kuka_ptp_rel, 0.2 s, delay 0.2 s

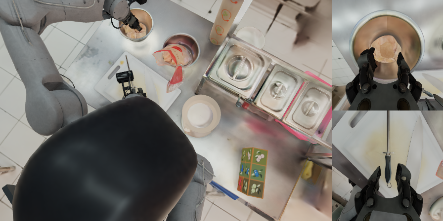R joints -37 -104 2 -88 -52 32 75, 212 268 43, 19 45 -87, 91 -42 -1, 43. L joints 137 14 -117 -87 -18 10 -40, 425 540 67, 32 7 -94, 17 -99 -1, 57. Camera 159 -31 974, 13 16 -98, 78 -63 0

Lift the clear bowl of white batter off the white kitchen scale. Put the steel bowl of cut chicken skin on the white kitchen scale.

R: PTP_REL {A1 1.78, A2 8.91, A3 3.48, A4 -9.10, A5 3.29, A6 5.62, A7 2.45}
R: GRIP(39.0)
L: PTP_REL {A1 2.02, A2 -0.10, A3 -0.45, A4 12.38, A5 -7.67, A6 -14.46, A7 -3.06}
L: GRIP(39.1)
